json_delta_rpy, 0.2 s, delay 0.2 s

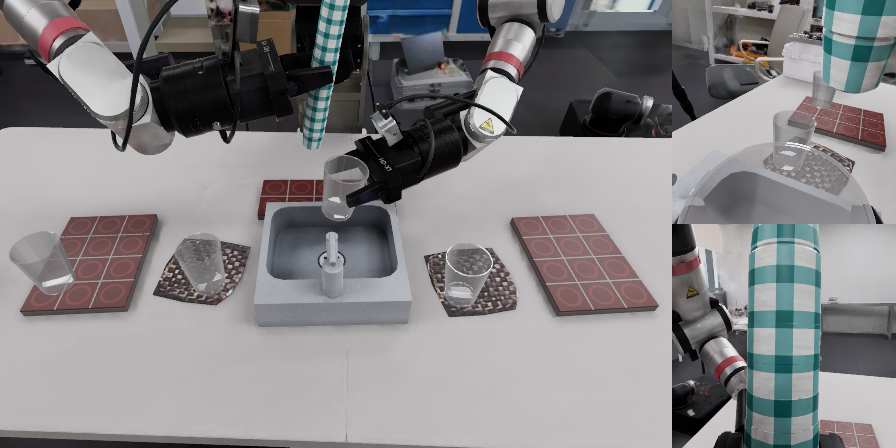R 260 1 343, -26 96 13, 96 26 -4, 32. L 267 33 162, 42 -90 -12, -90 -43 10, 66. Camera 811 32 600, -72 -1 -69, -2 100 0

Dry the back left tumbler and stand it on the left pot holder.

{"right": {"grip": 0.00}, "left": {"position": {"x": -0.8, "y": 0.3, "z": 0.1}, "rotation": {"roll": 0.1, "pitch": 0.2, "yaw": 0.0}, "grip": 0.28}}
